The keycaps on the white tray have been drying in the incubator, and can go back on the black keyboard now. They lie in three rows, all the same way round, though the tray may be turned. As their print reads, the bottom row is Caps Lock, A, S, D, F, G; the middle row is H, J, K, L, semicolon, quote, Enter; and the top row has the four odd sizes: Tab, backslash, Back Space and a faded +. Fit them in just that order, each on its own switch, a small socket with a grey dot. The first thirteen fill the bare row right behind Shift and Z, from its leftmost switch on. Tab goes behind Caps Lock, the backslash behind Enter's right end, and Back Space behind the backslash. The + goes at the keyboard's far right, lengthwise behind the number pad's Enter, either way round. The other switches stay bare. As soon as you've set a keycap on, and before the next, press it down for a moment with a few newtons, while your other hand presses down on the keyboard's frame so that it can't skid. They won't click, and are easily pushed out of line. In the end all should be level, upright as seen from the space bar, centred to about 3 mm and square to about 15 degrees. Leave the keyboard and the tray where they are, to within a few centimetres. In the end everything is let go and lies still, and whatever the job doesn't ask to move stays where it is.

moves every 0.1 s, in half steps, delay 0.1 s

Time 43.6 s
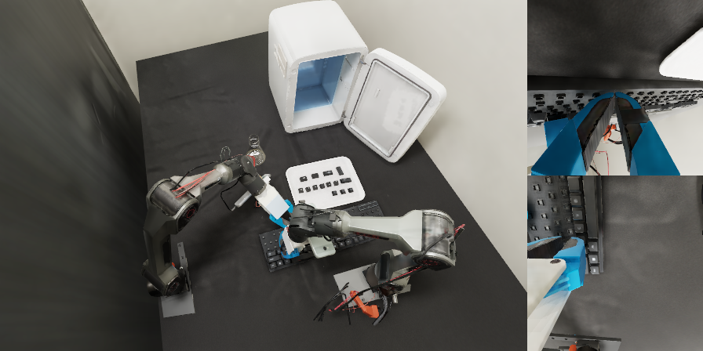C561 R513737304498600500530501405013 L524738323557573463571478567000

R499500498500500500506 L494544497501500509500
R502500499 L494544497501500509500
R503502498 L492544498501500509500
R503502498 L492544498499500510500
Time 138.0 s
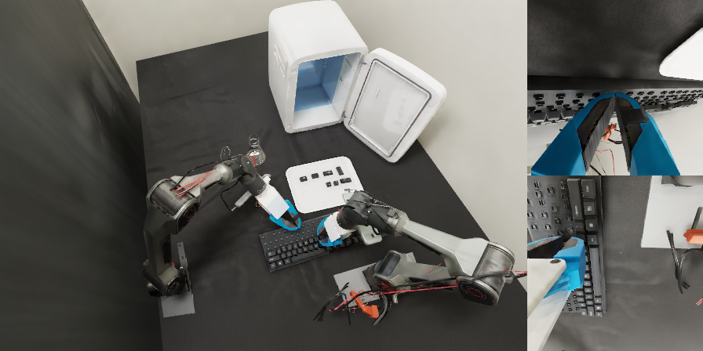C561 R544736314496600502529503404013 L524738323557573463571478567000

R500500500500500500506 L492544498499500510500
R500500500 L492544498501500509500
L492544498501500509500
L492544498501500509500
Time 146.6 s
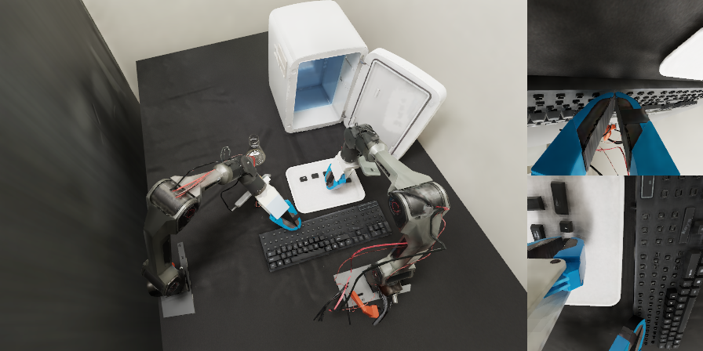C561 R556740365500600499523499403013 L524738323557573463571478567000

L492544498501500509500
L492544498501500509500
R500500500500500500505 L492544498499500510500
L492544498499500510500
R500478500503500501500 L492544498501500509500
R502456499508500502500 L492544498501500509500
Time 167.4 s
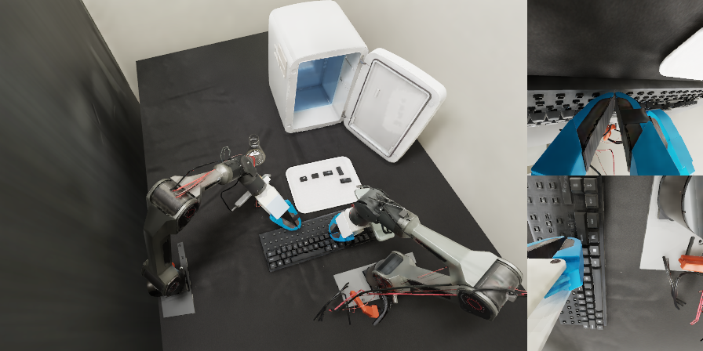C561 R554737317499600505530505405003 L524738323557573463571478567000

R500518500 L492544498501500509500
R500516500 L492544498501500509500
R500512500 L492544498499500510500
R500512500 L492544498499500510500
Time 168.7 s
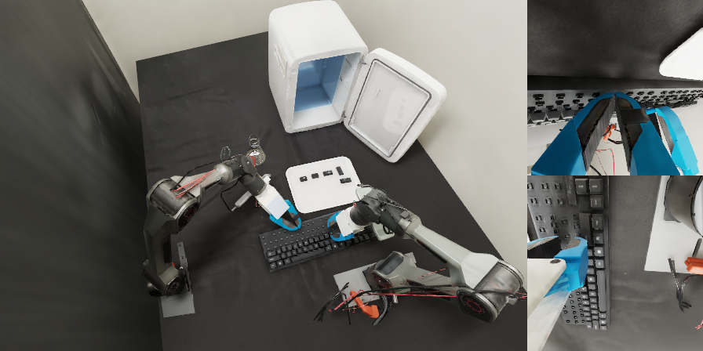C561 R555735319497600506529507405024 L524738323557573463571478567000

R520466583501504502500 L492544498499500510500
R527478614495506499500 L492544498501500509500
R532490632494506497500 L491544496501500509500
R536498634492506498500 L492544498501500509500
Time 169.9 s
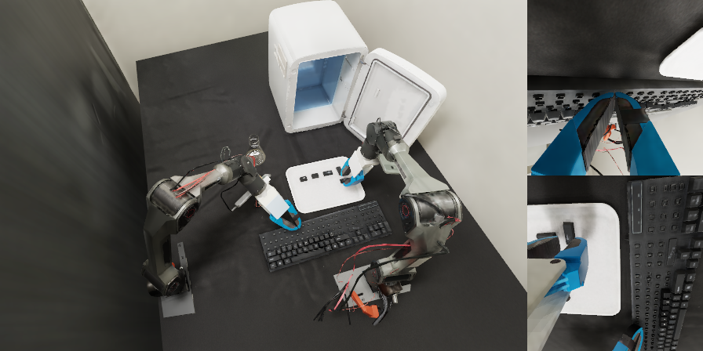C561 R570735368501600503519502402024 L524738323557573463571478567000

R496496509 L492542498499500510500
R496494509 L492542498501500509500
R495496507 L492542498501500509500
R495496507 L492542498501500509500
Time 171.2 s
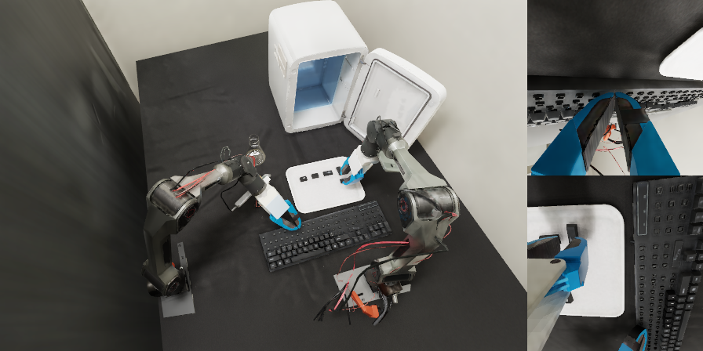C561 R571736370500600503518503402024 L524738323557573463571478567000

R508514498 L492542498501500509500
R508516493495500499500 L492542498499500510500
R506518494495500499500 L492542498499500510500
R507520496495500499500 L492542498501500509500
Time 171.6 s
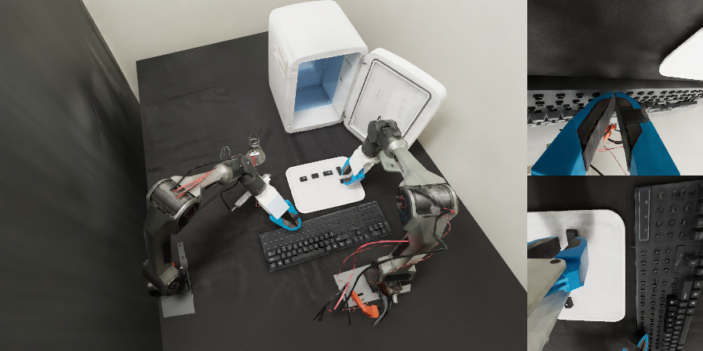C561 R572738370500600501518501402024 L524738323557573463571478567000

R506514499 L492542498501500509500
R504508500 L492542498501500509500
L492542498501500509500
L492542498501500509500
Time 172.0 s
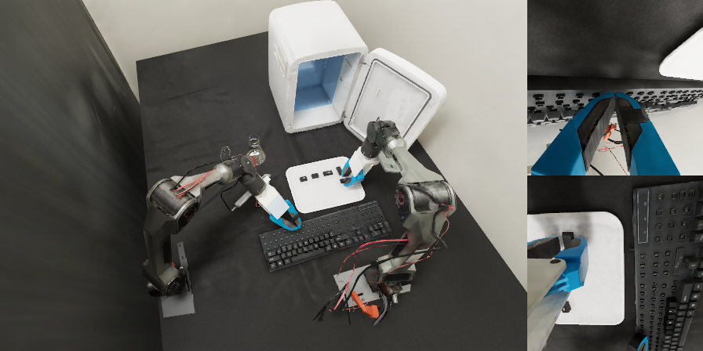C561 R572740370500600499518499402024 L524738323557573463571478567000

L492542498499500510500
L492542498499500510500
L492542498501500509500
L492542498501500509500
L492544498501500509500
R501500497498500501484 L492542498501500509500
R501500497498500501484 L492542498501500509500
R501500497500500500493 L492544498499500510500
R499498498500500500495 L492544498499500510500
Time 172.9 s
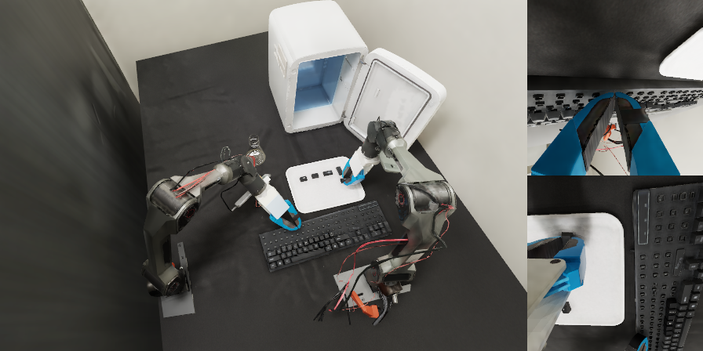C561 R573740370500600499518499402014 L524738323557573463571478567000

R499500498500500500495 L492544498501500509500
R499500498500500500495 L492544498501500509500
R499500498500500500505 L492544498501500509500
L492544498499500510500
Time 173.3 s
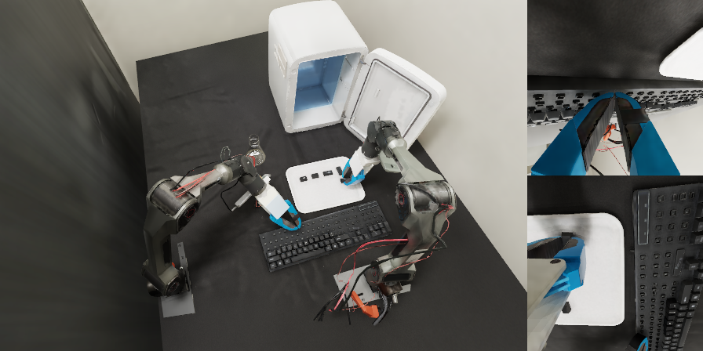C561 R573740370500600499518499402014 L524738323557573463571478567000

R499478498504500500500 L492544498501500509500
R501456497507500500500 L492544498501500509500
R495448475508498502500 L492544498501500509500
R490454450505496501500 L492544498499500510500
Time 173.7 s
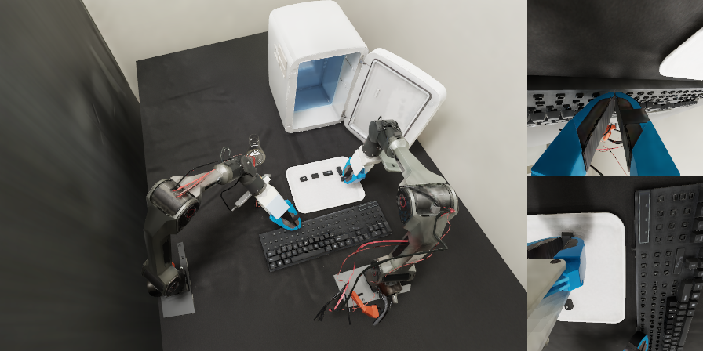C561 R572735370500600504519504402014 L524738323557573463571478567000

R483474408500494500500 L492544498499500510500
R473492374496492500500 L492544498501500509500
R470500358494490501500 L492544498501500509500
R470502358496490500500 L492544498501500509500
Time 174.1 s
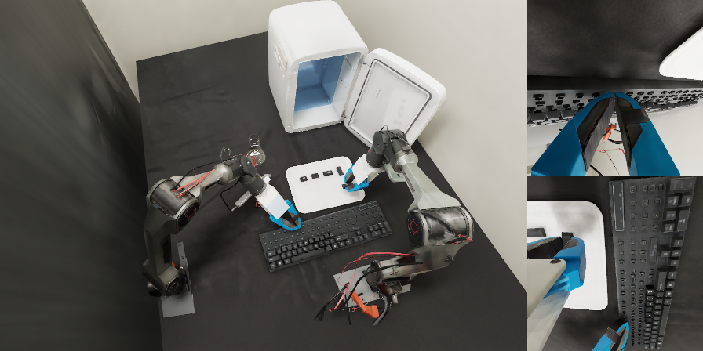C561 R570731354499600505523505403014 L524738323557573463571478567000

R470502358502492503500 L492544498499500510500
R469502356507492505500 L492544498499500510500
R474508372508494507500 L492544498501500509500
R477512389508494509500 L492544498501500509500
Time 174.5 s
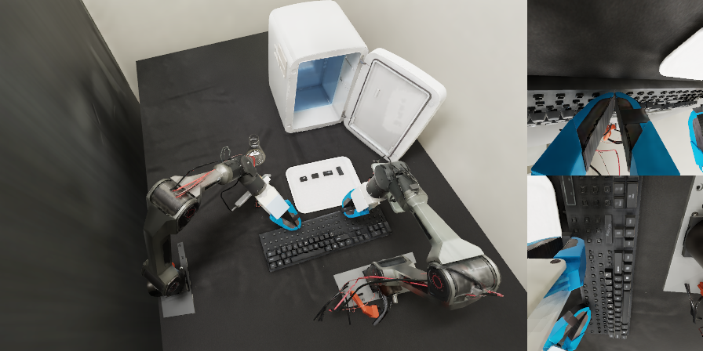C561 R565731331497600509529509405014 L524738323557573463571478567000

R484520421504498507500 L492544498501500509500
R488524444 L492544498499500510500
R494518469 L492544498499500510500
R495510487 L492544498501500509500
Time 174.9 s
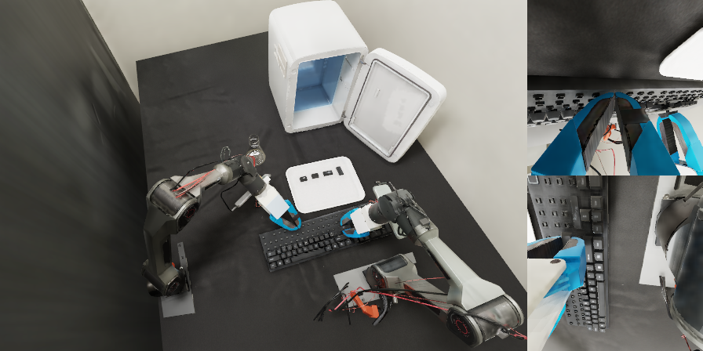C561 R563734320494599510530511405014 L524738323557573463571478567000

R496504498 L492544498501500509500
L492544498501500509500
L492544498499500510500
L492544498499500510500
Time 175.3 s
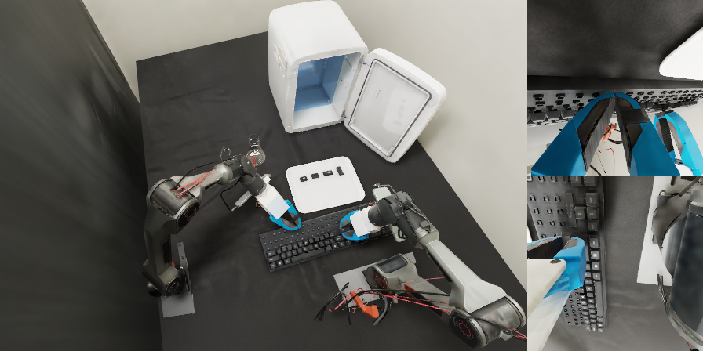C561 R563734320494599510529511405014 L524738323557573463571478567000

L492544498501500509500
L492544498501500509500
L492544498501500509500
L492546498499500510500
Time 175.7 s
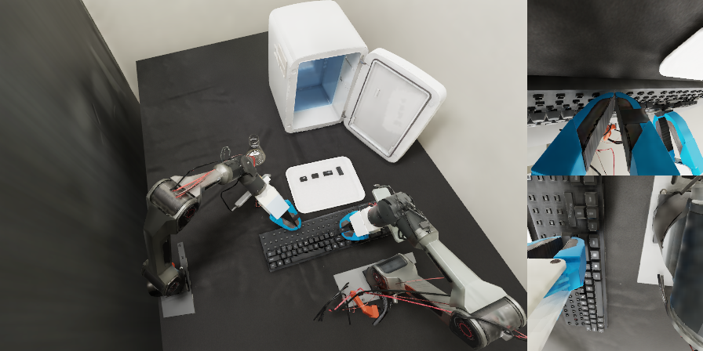C561 R563734320494599510529512405014 L524738323557573463571478567000

R497504499 L492544498499500510500
R494510497497500499500 L492544498501500509500
R491512496 L492544498501500509500
R492512498494500497500 L492544498501500509500
R495514499494500497500 L492544498499500510500
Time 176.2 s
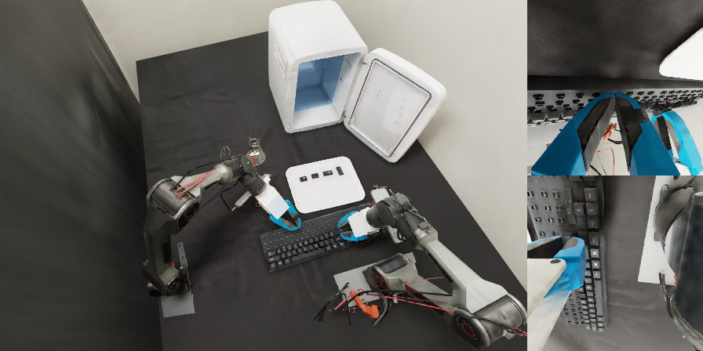C561 R561735319493599510529512405014 L524738323557573463571478567000

R497510499494500497500 L492544498499500510500
R499504503 L492544498501500509500
L492544498501500509500
L492544498501500509500
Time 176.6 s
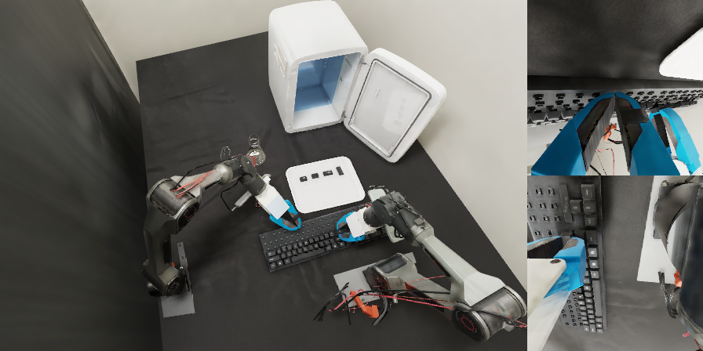C561 R561736319494600508529509405014 L524738323557573463571478567000

L492544498499500510500
L492544498499500510500
R500498504 L492544498501500509500
R500498504 L492544498501500509500
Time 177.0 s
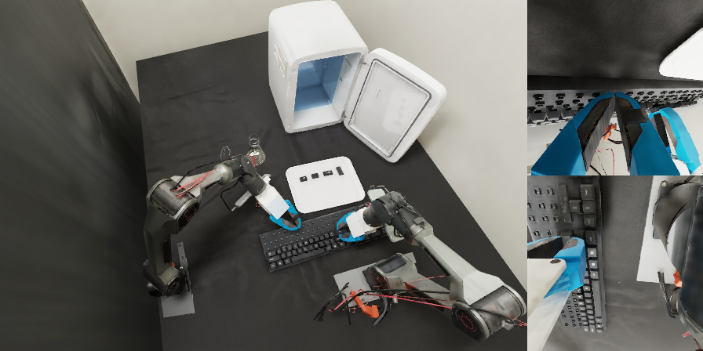C561 R561736319495600507529508405014 L524738323557573463571478567000

L492544498501500509500
L492544498499500510500
L492544498499500510500
L492544498501500509500
L492544498501500509500
R503502498503500501500 L492544498501500509500
R505502497505500501500 L492544498499500510500
R505504497 L492544498499500510500
R506506494 L492544498501500509500
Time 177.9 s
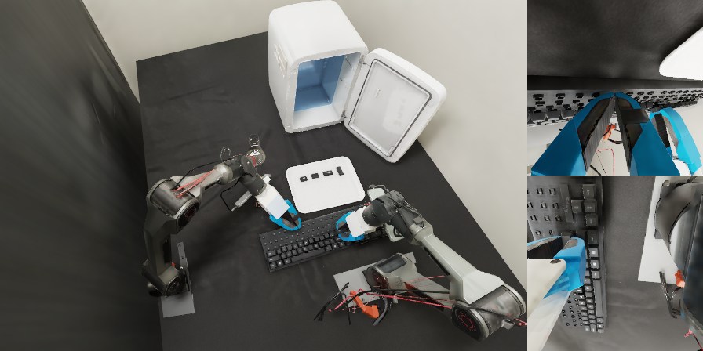C561 R561736319494600508529509405014 L524738323557573463571478567000

R506506494 L492544498501500509500
R507504496 L492544498501500509500
R506506494 L492544498499500510500
R505504497 L492544498499500510500
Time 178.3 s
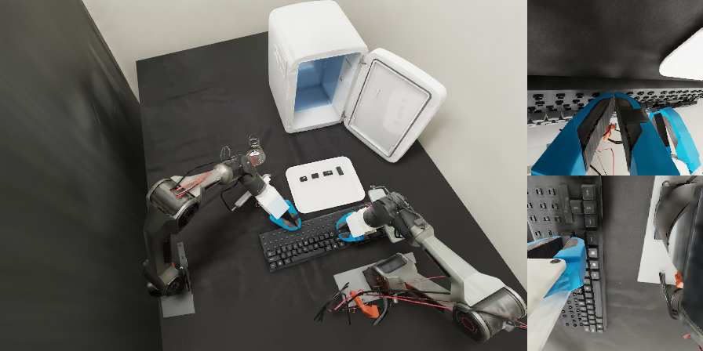C561 R561736319494599509529510405014 L524738323557573463571478567000

R505504497 L492544498501500509500
R504504495 L492544498501500509500
R504504495 L492544498501500509500
R504504495 L492544498499500510500
R502504496 L492544498499500510500
R502504496 L492544498501500509500
R502504496 L492544498501500509500
R502502496 L492544498501500509500
R502502496 L492544498499500510500
R502502496 L492544498499500510500
R502502496 L492544498501500509500
R502500496505500501500 L492544498501500509500
R502496496512500505500 L492544498501500509500
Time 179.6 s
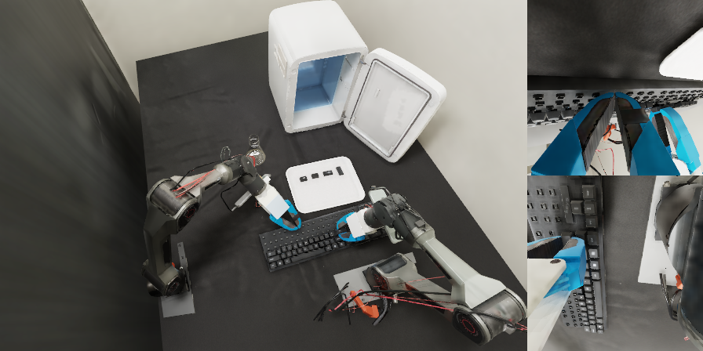C561 R561736319493599510529512405014 L524738323557573463571478567000

R502498496509500504500 L492544498499500510500
L491544496499500510500
R497496502 L492544498501500509500
R497496502 L492544498501500509500
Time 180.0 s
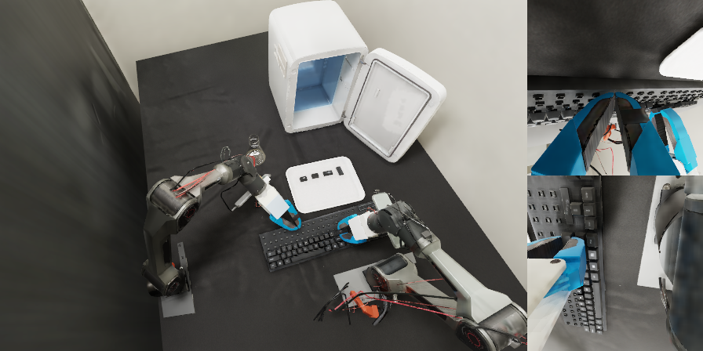C561 R562736319492599515529517406014 L524738323557573463571478567000

R497496502 L492544498501500509500
R496496500 L492544498499500510500
R497496502 L492544498499500510500
R497496502 L492544498501500509500
R498496504 L492544498501500509500
R497496502 L492544498501500509500
R498496504 L492544498499500510500
R498496504 L492544498501500509500
R498496504 L492544498501500509500
R497496502 L492544498501500509500
R498498501 L492544498499500510500
R499498503 L492544498499500510500
R499498503 L492544498501500509500
L492544498501500509500
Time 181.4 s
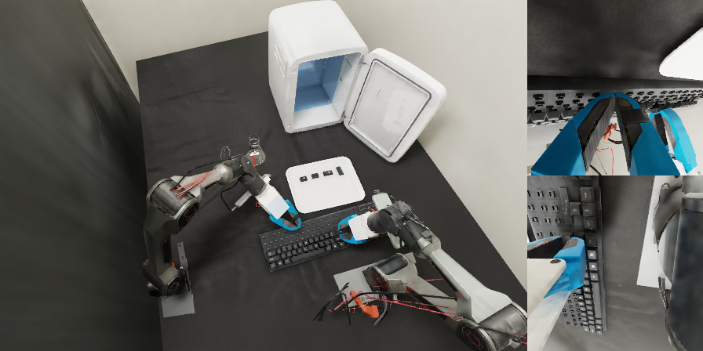C561 R562736319492599515529516406014 L524738323557573463571478567000

L492544498501500509500
L492544498499500510500
L492544498501500509500
L492542498501500509500
L491544496501500509500
R497498502494500497500 L492544498499500510500
R494498501485500495500 L492542498499500510500
R496500500488500495500 L492542498501500509500
R497502499492500498500 L492542498501500509500
R498504497 L492542498501500509500
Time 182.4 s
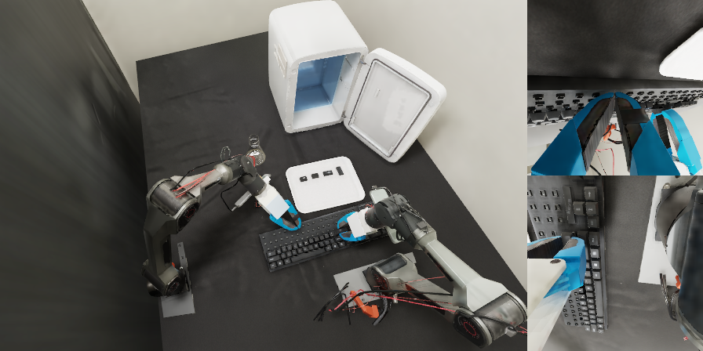C561 R561735320494599510529512405014 L524738323557573463571478567000

R498504497 L492544498501500509500
R498502497 L492544498501500509500
L492542498499500510500
L492542498499500510500
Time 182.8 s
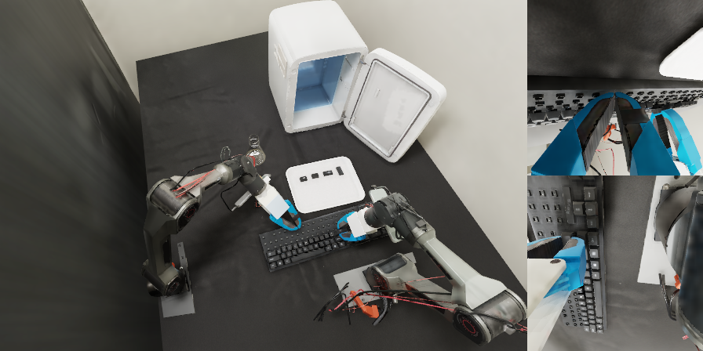C561 R561736319494599509530511405014 L524738323557573463571478567000

L492542498501500509500
L492542498501500509500
L492542498501500509500
L492542498501500509500
L492544498501500509500
R500500500500500500514 L492544498499500510500
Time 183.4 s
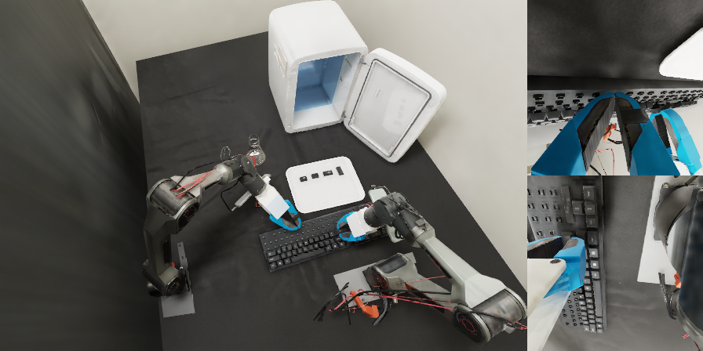C561 R561736319494599509530510405014 L524738323557573463571478567000

R500500500500500500506 L492542498499500510500
L492542498501500509500
L492542498501500509500
L492542498501500509500
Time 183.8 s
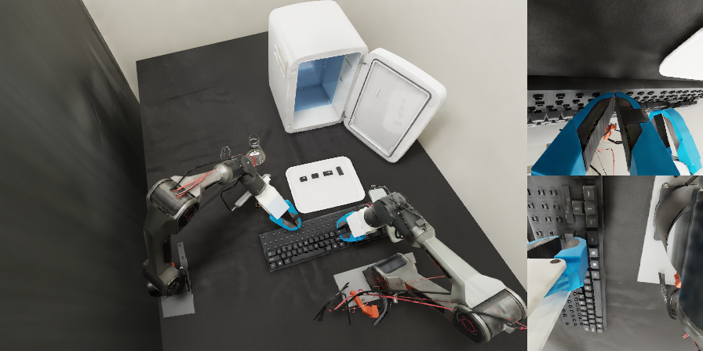C561 R561736319494599509530510405020 L524738323557573463571478567000

L492542498501500509500
L492544498501500509500
R500498500494500497500 L491542496499500510500
R500496500488500491500 L492542498499500510500
R500496500489500493500 L492542498501500509500
R503498501494502494500 L491544496501500509500
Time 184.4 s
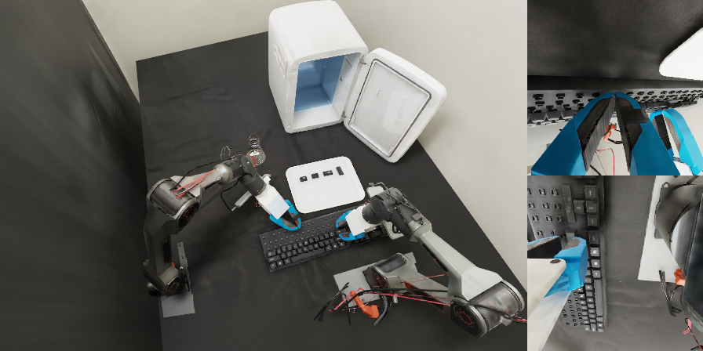C561 R560735319496600504530505405020 L524738323557573463571478567000

R504502500 L492544498501500509500
R504502500 L492544498499500510500
R505500501 L492544498499500510500
R505500501 L492542498501500509500
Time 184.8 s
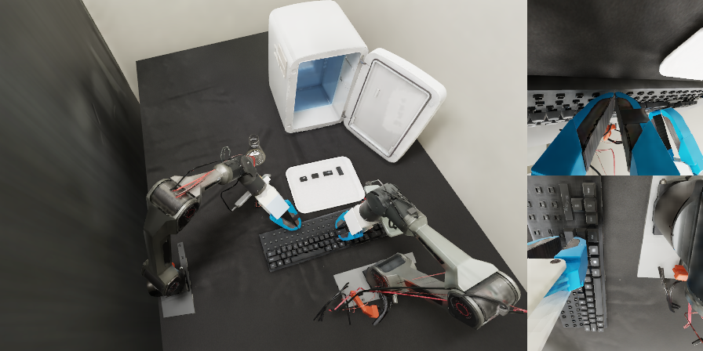C561 R560736319497600502529503404020 L524738323557573463571478567000

R505500501 L491542496501500509500
R505500501 L492544498501500509500
L492544498501500509500
L492544498499500510500
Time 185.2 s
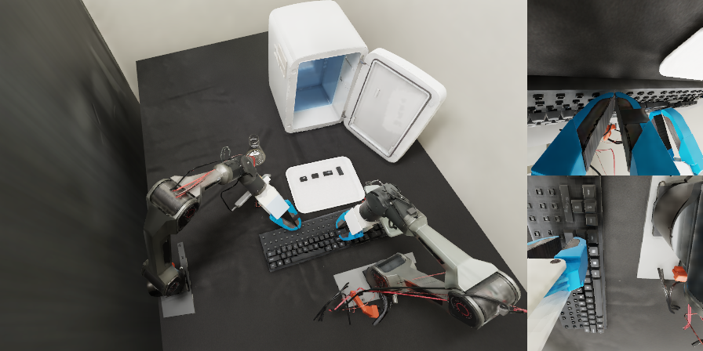C561 R561736319498600502529502404020 L524738323557573463571478567000

L492542498499500510500
L492542498501500509500
R497500502504500500486 L492542498501500509500
R494502506507500500486 L492544498501500509500
R496508505507500500495 L492544498501500509500
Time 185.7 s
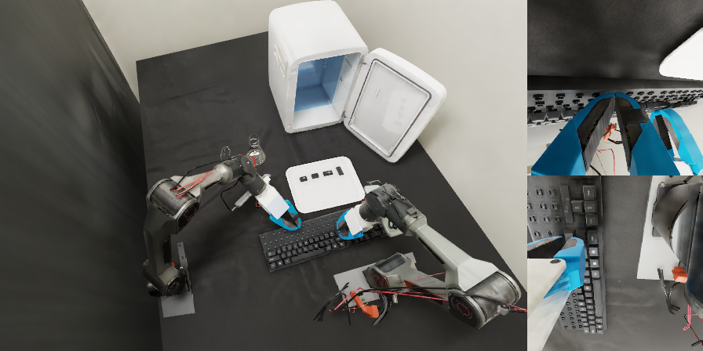C561 R561736319499600503529503404004 L524738323557573463571478567000

R499514503 L492544498501500509500
R498516501 L492544498499500510500
R498516501 L492544498499500510500
R498516501 L492542498501500509500
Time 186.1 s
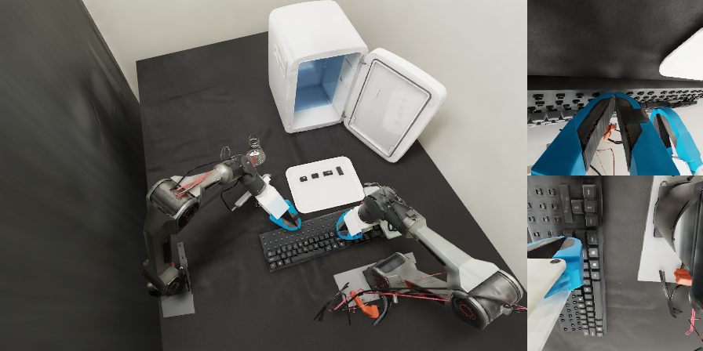C561 R561737319499600504529504404003 L524738323557573463571478567000

R500514500 L492544498501500509500
R500512500 L492544498501500509500
R500512500 L492544498501500509500
R500512500 L492544498499500510500
R500512500 L492544498499500510500
R500512500 L492544498501500509500
R500512500 L492544498501500509500
R500512500 L492544498501500509500
R500492500503500505528 L492544498499500510500
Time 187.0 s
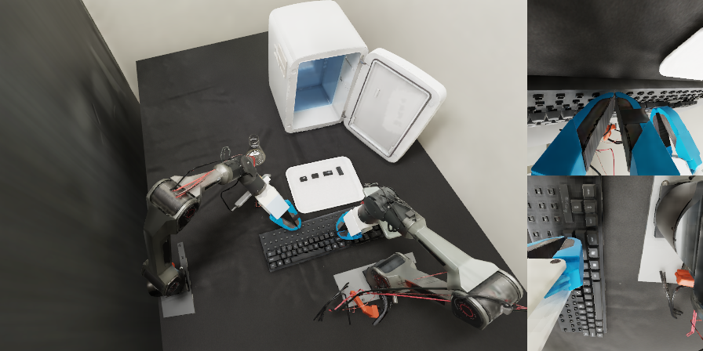C561 R560737319499600505529505404003 L524738323557573463571478567000

R498474501506500510528 L492544498501500509500
R487466517502500508515 L492544498501500509500
R472462535500500504500 L492544498501500509500
R443470584497500502500 L492544498501500509500
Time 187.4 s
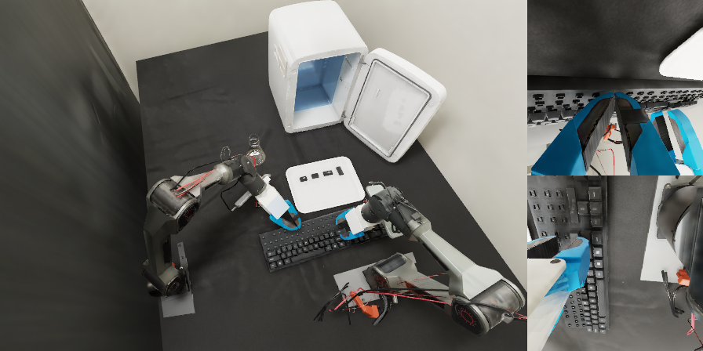C561 R560732323496600508529509405030 L524738323557573463571478567000

R423486619492502498500 L492544498499500510500
R413498634493502500500 L492544498499500510500
R411502637 L492542498501500509500
R412500639503504505500 L492542498501500509500
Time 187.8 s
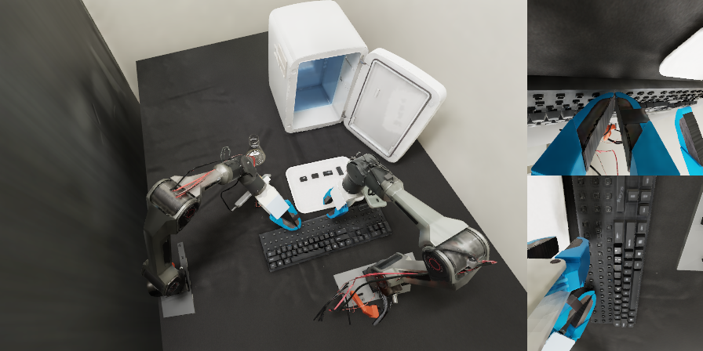C561 R548731343499600502529503404030 L524738323557573463571478567000

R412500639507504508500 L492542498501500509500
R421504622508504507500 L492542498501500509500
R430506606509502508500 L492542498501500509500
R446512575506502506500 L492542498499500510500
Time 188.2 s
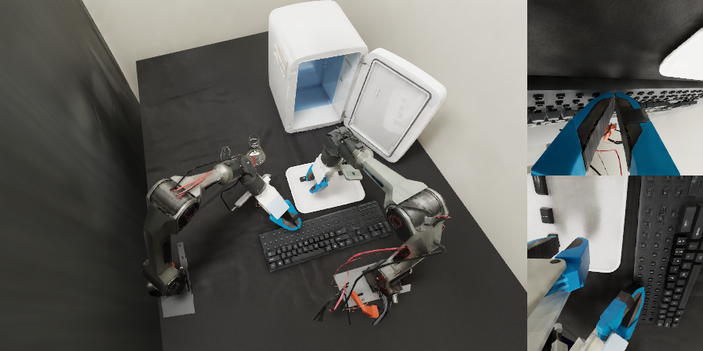C561 R535733364497600506527506404030 L524738323557573463571478567000

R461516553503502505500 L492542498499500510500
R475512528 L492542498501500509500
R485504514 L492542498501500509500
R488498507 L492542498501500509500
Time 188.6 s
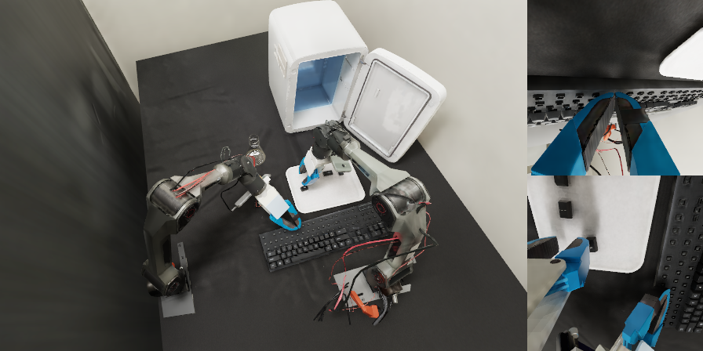C561 R532736370497600506527506404030 L524738323557573463571478567000

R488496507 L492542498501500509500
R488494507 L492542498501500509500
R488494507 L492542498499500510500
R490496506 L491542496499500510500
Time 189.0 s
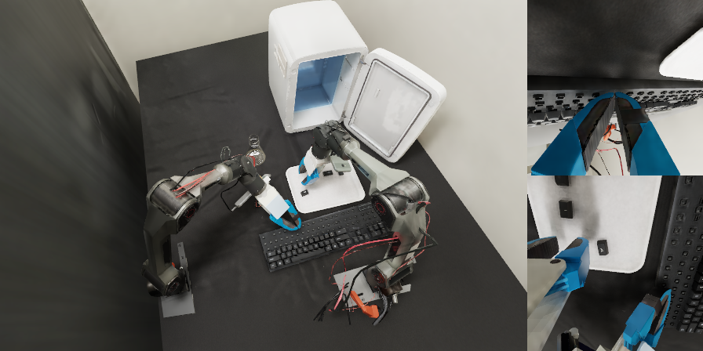C561 R532736371497600507527507404030 L524738323557573463571478567000

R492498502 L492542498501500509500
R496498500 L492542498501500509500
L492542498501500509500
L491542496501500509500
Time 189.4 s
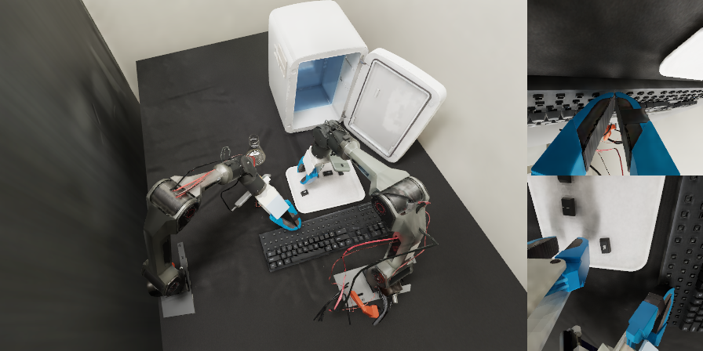C561 R531735371495600507526508404030 L524738323557573463571478567000

L492542498501500509500
R499500475499494498500 L492542498501500509500
R497500455496490498500 L492542498499500510500
R498500445495488496500 L492542498499500510500
R503502457496492498500 L492542498501500509500
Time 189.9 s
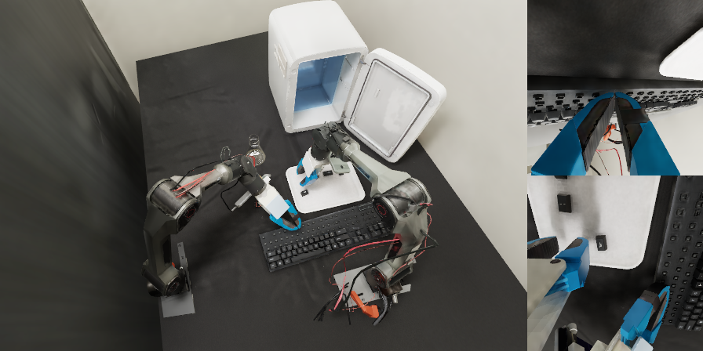C561 R529735367495600507529508405030 L524738323557573463571478567000

R505502460495492496500 L492542498501500509500
R507504461495492496500 L492542498501500509500
R507504461495492496500 L492542498501500509500
R508504463495492496500 L492542498501500509500
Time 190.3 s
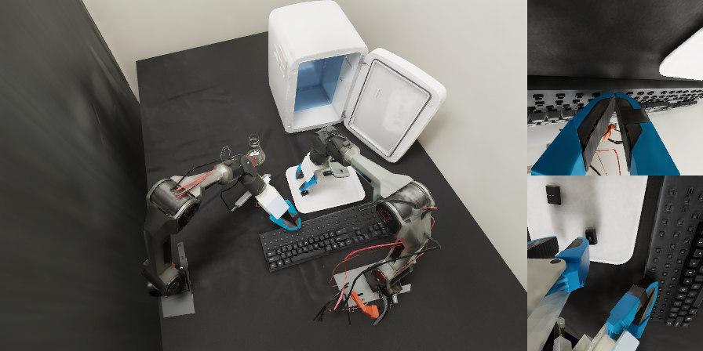C561 R529735363496600505532506405030 L524738323557573463571478567000

R509504467495494496500 L492542498501500509500
R510502469495494496500 L492542498499500510500
R510502469495494496500 L492542498499500510500
R510504469495494496500 L492542498501500509500
